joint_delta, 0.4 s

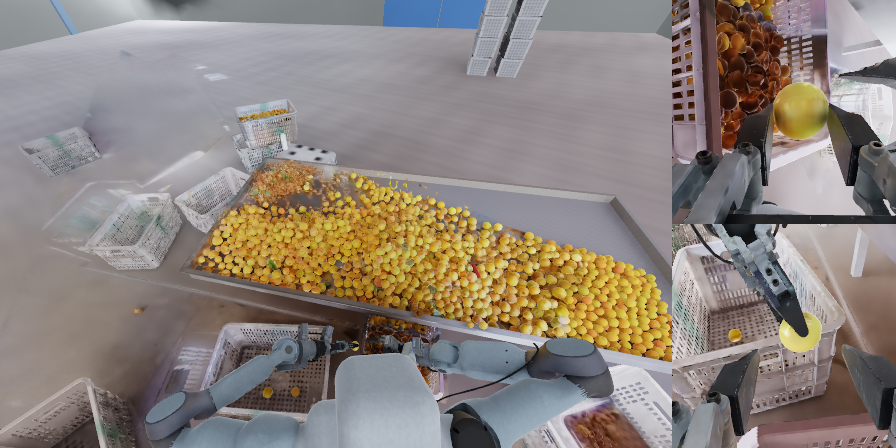R joints -130 -20 52 128 60 17 -6, 318 -44 412, 30 85 -42, 94 -34 -1, 56. L joints 26 -21 37 -123 -125 27 -7, 334 -1 394, 18 -85 -50, -19 -53 83, 33. Camera -50 67 1504, 70 -2 -72, -6 -100 -2

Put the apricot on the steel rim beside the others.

R467460523493511513531501 L500500500500501500501494
